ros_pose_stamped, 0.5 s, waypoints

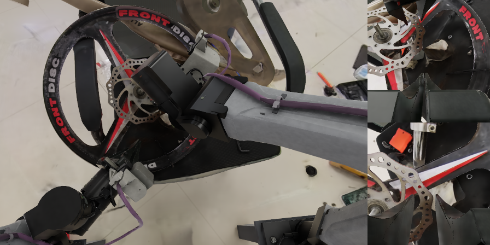R 340 -9 596, 77 1 -64, -32 -86 -40, 28. L 226 72 579, 76 -65 -9, -58 -61 -54, 1. Camera 57 3 1044, 42 -8 -90, -9 -99 5
right_pose: {position: {x: 0.3402, y: -0.0087, z: 0.5959}, orientation: {x: -0.872, y: 0.238, z: -0.410, w: 0.120}}
right_gripper: {position: 0.0283}
left_pose: {position: {x: 0.2256, y: 0.0717, z: 0.5792}, orientation: {x: 0.593, y: -0.440, z: 0.673, w: 0.045}}
left_gripper: {position: 0.0015}

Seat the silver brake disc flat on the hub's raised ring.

right_pose: {position: {x: 0.3390, y: -0.0096, z: 0.6150}, orientation: {x: -0.864, y: 0.244, z: -0.417, w: 0.139}}
right_gripper: {position: 0.0271}
left_pose: {position: {x: 0.2143, y: 0.0770, z: 0.5751}, orientation: {x: 0.609, y: -0.523, z: 0.596, w: 0.017}}
left_gripper: {position: 0.0464}
